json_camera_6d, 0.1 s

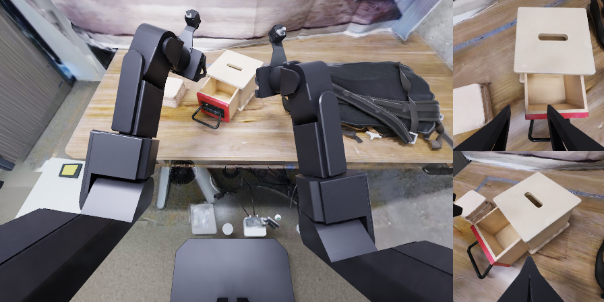R 85 -192 498, -39 -32 86, 91 -28 31, 0. L -83 -229 522, 31 -10 94, 87 43 -24, 42. Base. Camera 509, 0 -50 -87
{"right": {"position": [0.085, -0.192, 0.498], "rotation": [-0.144, -0.905, -0.400, 0.910, -0.280, 0.307], "gripper": 0.000}, "left": {"position": [-0.083, -0.229, 0.522], "rotation": [0.379, -0.898, -0.225, 0.871, 0.428, -0.242], "gripper": 0.042}, "base": [0.000, 0.000, 0.000]}

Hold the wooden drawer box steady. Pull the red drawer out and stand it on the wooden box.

{"right": {"position": [0.085, -0.193, 0.498], "rotation": [-0.145, -0.905, -0.401, 0.910, -0.281, 0.306], "gripper": 0.000}, "left": {"position": [-0.083, -0.229, 0.522], "rotation": [0.378, -0.897, -0.227, 0.871, 0.428, -0.241], "gripper": 0.042}, "base": [0.010, -0.002, 0.000]}
